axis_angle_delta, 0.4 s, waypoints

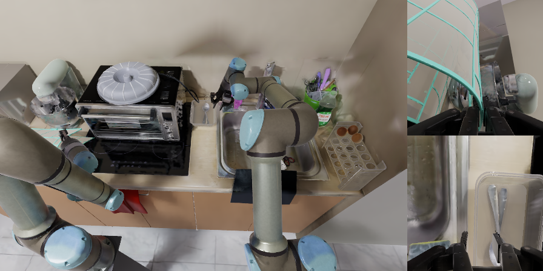R 772 -95 243, 9 27 -96, -1 96 27, 36. L 447 615 342, 62 73 -29, 36 6 93, 6. Camera -126 -48 1101, 62 2 -78, 3 -100 0

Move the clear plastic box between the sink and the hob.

right position: -0.2 1.3 -6.0; rotation: -0.01 0.26 -0.97 1.3; gripper: 2.4
left position: 5.6 -0.3 -6.3; rotation: 0.43 0.90 0.00 5.0; gripper: 0.0
